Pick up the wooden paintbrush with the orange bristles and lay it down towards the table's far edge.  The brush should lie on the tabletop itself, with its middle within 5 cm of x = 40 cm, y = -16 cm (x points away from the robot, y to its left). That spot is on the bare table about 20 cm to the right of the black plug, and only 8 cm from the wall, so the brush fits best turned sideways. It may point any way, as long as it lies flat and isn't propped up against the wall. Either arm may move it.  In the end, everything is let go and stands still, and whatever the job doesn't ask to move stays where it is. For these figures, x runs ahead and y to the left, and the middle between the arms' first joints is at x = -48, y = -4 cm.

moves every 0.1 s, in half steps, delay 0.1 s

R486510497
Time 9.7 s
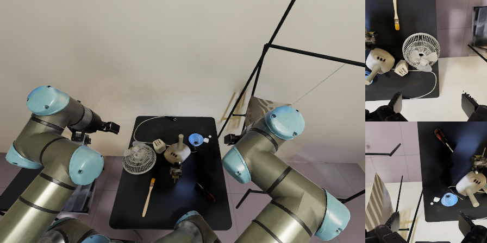C546 R561636352503588547400499509088 L425636367505588547400501509087

R473518493
R438542486496500501500
R414556480494502501500
R385574474490502500500
R377580472490502500500
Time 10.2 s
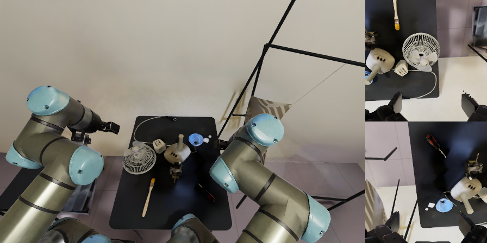C546 R550643349503589545400499510088 L425636367505588547400501509087

R369584471487502502500
R371584471487502502500
R371584469487502502490
R371586471485502501490
R371586469485502501483
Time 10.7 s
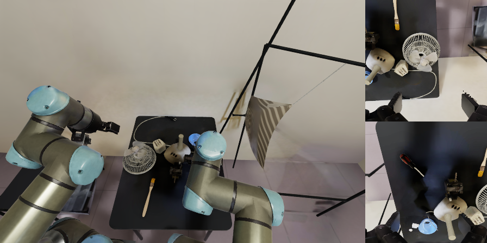C546 R518664342503593536401499512078 L425636367505588547400501509087

R371586471484502501493
R371588469485502501486
R371588471485502501493
R371588469485502501486
R373588470485502501492
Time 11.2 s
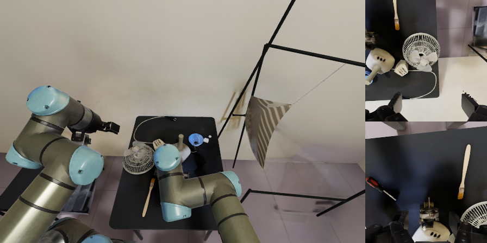C546 R489683335503597525401499513063 L425636367505588547400501509087

R375592470488502500486
R377594472492502500492
R389604475494502501489
R399610476
R432608483
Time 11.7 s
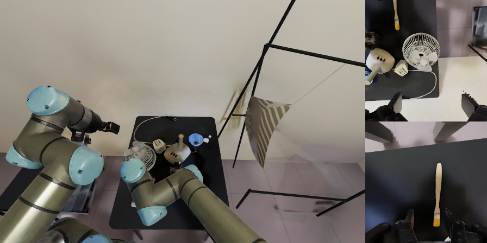C546 R465703330502598518401499514047 L425636367505588547400501509087

R458602488
R487576495
R494558497
R500528500
R500514500
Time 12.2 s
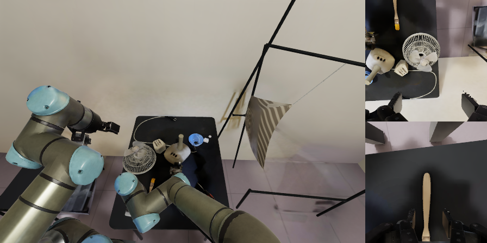C546 R457721328502598518401499515045 L425636367505588547400501509087

hold
hold
hold
R502514502498500500489
R503526505498500500489
R504550511498500500490
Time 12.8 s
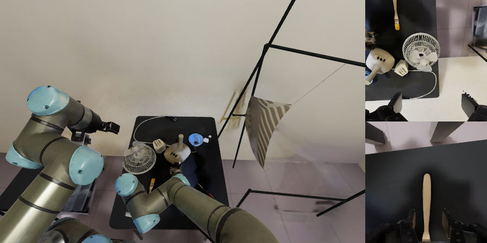C546 R457723328502598517401500515039 L425636367505588547400501509087

R506564513
R504564513
R502552509
R501534506
R503524505
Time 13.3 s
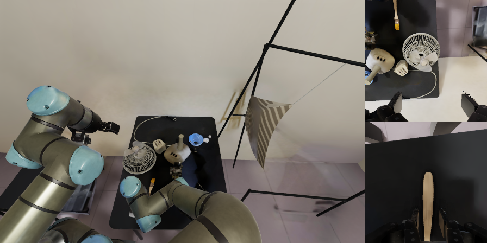C546 R458734331502599517401500515034 L425636367505588547400501509087

R502510502500500500490
R502506500500500500490
R500502498500500500467
R500502498500500500477
R500500500500500500478
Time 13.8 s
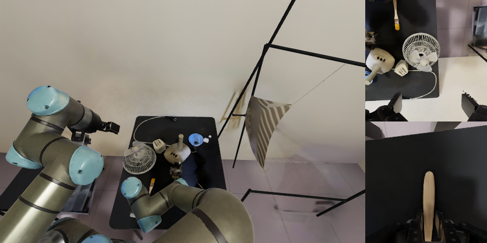C546 R458736331502599517401500515014 L425636367505588547400501509087

R500500500500500500487
R502490502500500500487
R503480505500500500487
R506460511
R509448516
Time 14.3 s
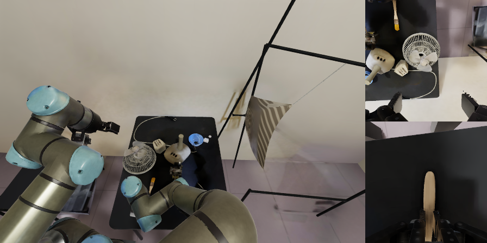C546 R459735331503599517401500515014 L425636367505588547400501509087

R507450516
R506464511
R501484506
R501492504
hold
